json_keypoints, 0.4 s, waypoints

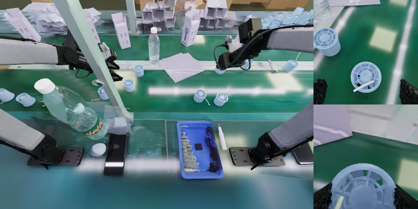R 428 -343 108, 48 9 -87, 18 -98 0, 50. L 356 183 125, 25 -74 -62, -94 -34 2, 79. Camera -84 3 556, 52 0 -85, 0 -100 0
{"right": {"points": [370.4, -353.5, 213.4, 421.5, -308.3, 108.6, 433.9, -377.0, 108.3]}, "left": {"points": [325.8, 272.3, 199.7, 309.5, 166.7, 126.1, 402.6, 200.2, 123.9]}}

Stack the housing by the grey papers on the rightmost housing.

{"right": {"points": [240.7, -344.2, 221.4, 294.0, -320.3, 115.7, 299.1, -347.1, 115.7]}, "left": {"points": [313.5, 343.3, 251.5, 317.2, 246.5, 164.7, 399.3, 304.1, 162.0]}}
